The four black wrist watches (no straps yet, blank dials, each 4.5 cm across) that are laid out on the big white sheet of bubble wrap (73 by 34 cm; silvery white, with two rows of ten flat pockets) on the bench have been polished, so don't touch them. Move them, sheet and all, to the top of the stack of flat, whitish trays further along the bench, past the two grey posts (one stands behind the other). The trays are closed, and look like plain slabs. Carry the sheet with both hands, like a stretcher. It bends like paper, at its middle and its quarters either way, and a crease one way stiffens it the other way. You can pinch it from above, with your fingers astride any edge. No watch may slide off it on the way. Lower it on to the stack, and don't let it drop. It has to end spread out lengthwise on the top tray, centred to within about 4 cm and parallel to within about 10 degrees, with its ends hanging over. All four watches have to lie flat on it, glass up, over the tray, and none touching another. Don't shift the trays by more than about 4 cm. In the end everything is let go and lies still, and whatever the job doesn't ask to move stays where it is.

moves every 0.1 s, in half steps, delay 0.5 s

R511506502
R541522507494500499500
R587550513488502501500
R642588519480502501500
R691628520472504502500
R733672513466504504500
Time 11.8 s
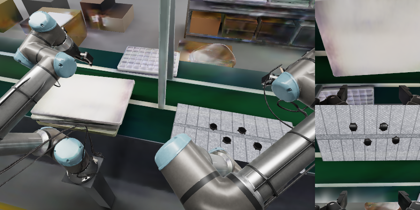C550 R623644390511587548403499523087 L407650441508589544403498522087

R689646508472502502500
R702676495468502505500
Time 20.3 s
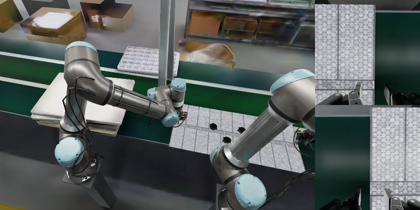C550 R700742377500600500403500522044 L525742416500600500403500523043

R498512498 L499508504
R498512498 L498508502
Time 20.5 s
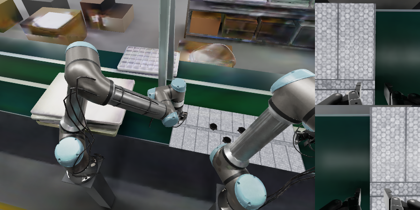C550 R700742377500600500403500522044 L525743417500600500403500523043

R498512498 L498508502
R498512498 L498508502
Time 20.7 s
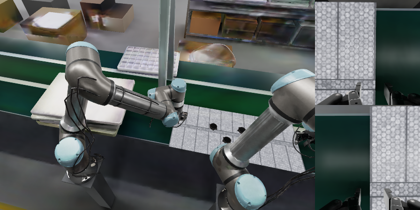C550 R700743377500600500403500522044 L525743417500600500403500523043

R498512498 L498510502
R496514499 L497510503
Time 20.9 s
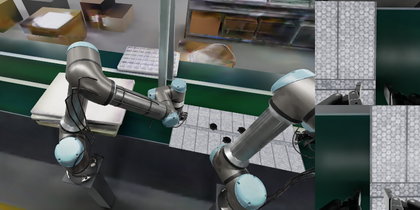C550 R700743377500600500403500522044 L525744417500600500403500523043

R496512499 L497508503
R496510499498500500460 L497506503500500500460
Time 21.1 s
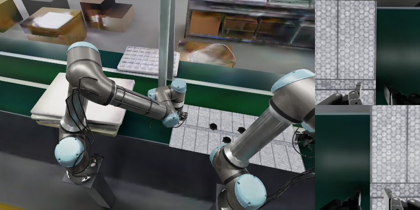C550 R700744377500600500403500522044 L526744417500600500403500523043

R498508498498500500460 L496506501500500500460
R498506498498500500460 L496504501500500500460
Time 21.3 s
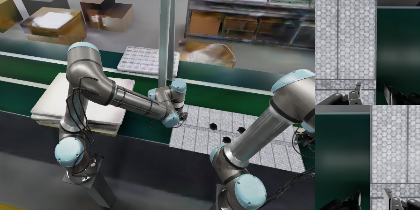C550 R700744377500600500403500522044 L526745417500600500403500523043

R498504498 L496504501
R498504498500500500471 L496502501500500500466
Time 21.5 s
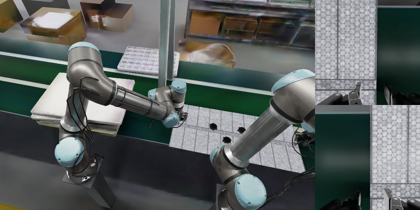C550 R700745377500600500403500522044 L526745417500600500403500523043

R498504498500500500485 L498500500500500500482
R498504498500500500492 L500500500500500500492
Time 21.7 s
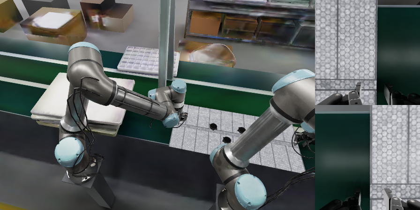C550 R700745377500600500403500522036 L526745417500600500403500523038

R498502500500500500492 L500498500500500500492
R500502500500500500492 L502498500500500500492
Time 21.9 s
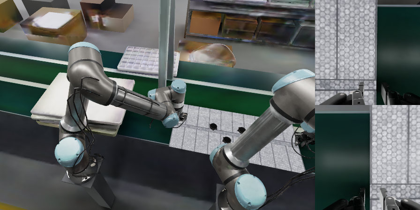C550 R700745377500600500403500522011 L525746417500600500403500523013

hold
hold
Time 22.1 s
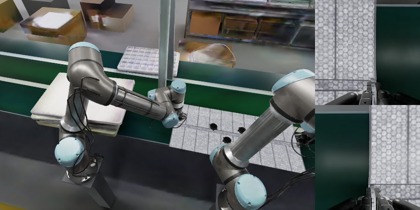C550 R700745377500600500403500522008 L525746417500600500403500523008

hold
hold
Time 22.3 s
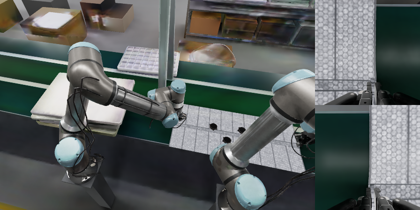C550 R700745377500600500403500522008 L525746417500600500403500523008

hold
hold
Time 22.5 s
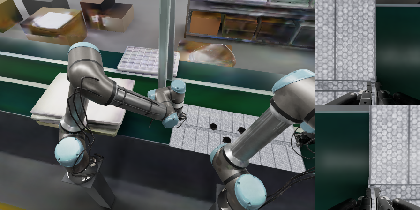C550 R700746377500600500403500522008 L525746417500600500403500523008

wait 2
R500492500 L500494500
R500484500 L500486500
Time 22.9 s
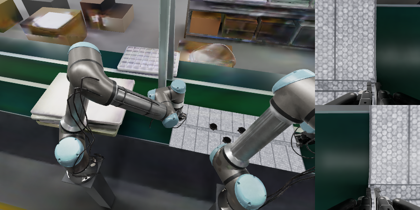C550 R700746377500600500403500522008 L525746417500600500403500523008

R496470501 L502472500
R496456501 L504458499
R492434502 L508436498
R490418502 L510420498
R492402502 L508404498
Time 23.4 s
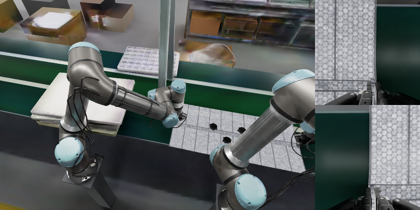C550 R700745377500600500403500522008 L525745417500600500403500523008

R494392501 L505394497
R498396500 L502398498
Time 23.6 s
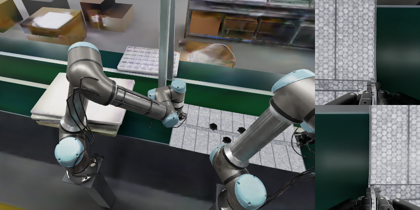C550 R700744377500600500403500522008 L525744417500600500403500523008

R498402502 L500406498
R500420502 L498424498
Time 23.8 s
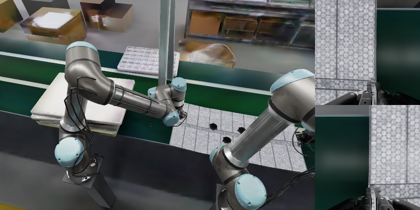C550 R699740377500600500403500522008 L526740417500600500403500522008

R500434502 L498440498
R502456500 L498460500
